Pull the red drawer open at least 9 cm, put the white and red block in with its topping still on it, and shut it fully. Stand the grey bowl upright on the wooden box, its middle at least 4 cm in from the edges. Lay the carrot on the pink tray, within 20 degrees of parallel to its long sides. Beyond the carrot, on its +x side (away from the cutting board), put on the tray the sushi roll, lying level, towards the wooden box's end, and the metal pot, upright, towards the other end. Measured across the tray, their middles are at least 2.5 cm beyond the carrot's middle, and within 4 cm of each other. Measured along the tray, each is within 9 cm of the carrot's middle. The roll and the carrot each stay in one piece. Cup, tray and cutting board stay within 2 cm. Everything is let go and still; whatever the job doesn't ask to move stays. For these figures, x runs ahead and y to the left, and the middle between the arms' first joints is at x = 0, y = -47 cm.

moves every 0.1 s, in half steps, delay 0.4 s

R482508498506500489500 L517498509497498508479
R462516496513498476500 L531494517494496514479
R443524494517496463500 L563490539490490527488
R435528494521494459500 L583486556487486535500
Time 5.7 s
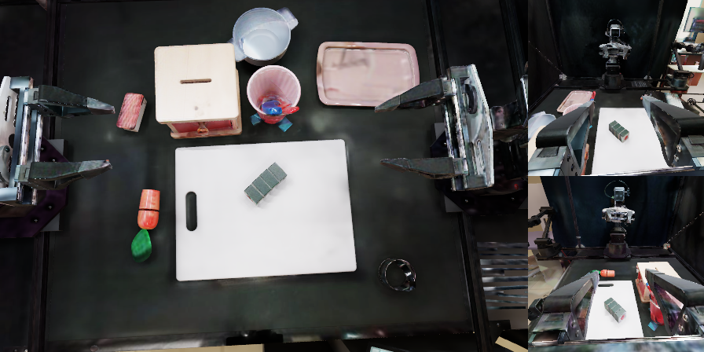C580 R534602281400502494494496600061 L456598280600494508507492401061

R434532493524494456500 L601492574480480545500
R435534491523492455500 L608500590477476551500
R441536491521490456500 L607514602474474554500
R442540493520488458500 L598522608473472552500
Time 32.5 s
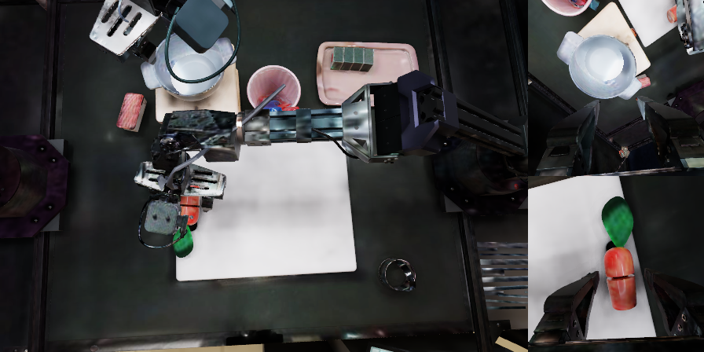C580 R463672263493591459401499514060 L465617320501600499449500414047

R506504489500498497464
R504504490499498499476
R501502493500498500487
R500498494500500500488
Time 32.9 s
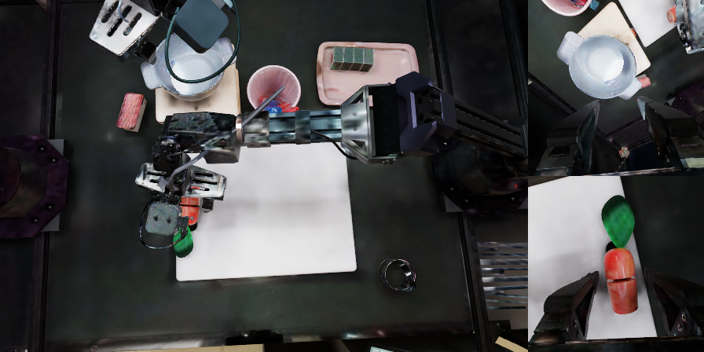C580 R463673263493591459401499514047 L465617320501600499449500414047

R501502496500500500488
hold
hold
R503502497
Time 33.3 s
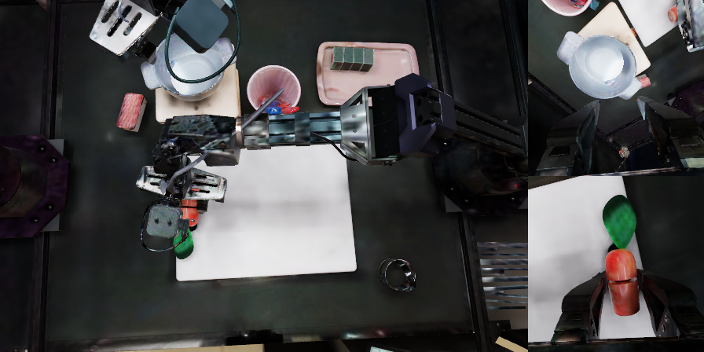C580 R464673262494591459401499513036 L465617320501600499449500414047

hold
R503480503
R504462507
R514428517
R520396526
R556388529501508504490
R597402527503514503490
R621420526503518506490
R633440526503518506490
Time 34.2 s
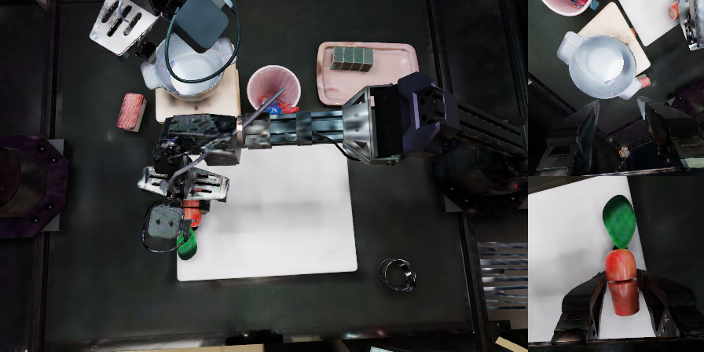C580 R467667262497591459401502511036 L465617320501600499449500414047

R637452522501518504490
R638458523503520503490
R638464532503522503490 L497506483503512500500
R640470539501526501490 L496512467504522501500
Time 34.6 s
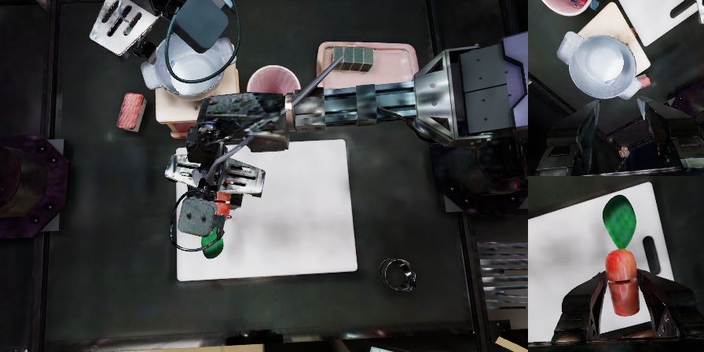C580 R484655263495591460402502517036 L465617320501600499449500414047

R634486559501532501490 L493518448507536501500
R631494570500538500490 L493520433508544503500
R623508587500548500490 L493526436511546503500
R614516598500554500490 L496532439511546503500
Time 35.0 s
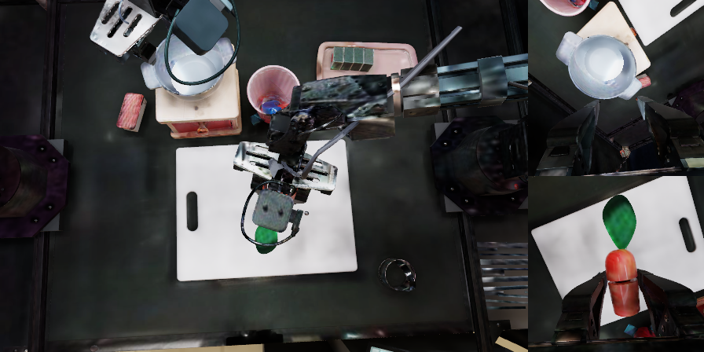C580 R509648266489592462404500527036 L464618319501600500447500415047

R604528608499562499490 L497538446510546504500
R597534615499568499490 L502542451510548504500
R587544622497576497490 L506550458511548506500
R579546628497582497490 L512554460513546504500
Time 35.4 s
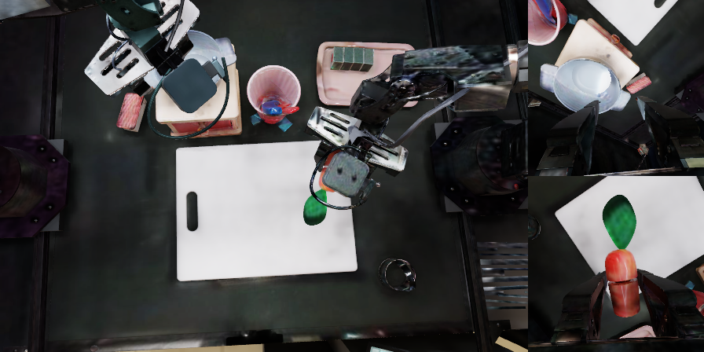C580 R532646278480592466412498547036 L464623308500600505427503432047

R574550629497586497490 L517562469511544506500
R573550628497586497490 L520572472511544509500
R567546611496576499490 L524576482511540509500
R560540598497568500490 L524578487511536509500
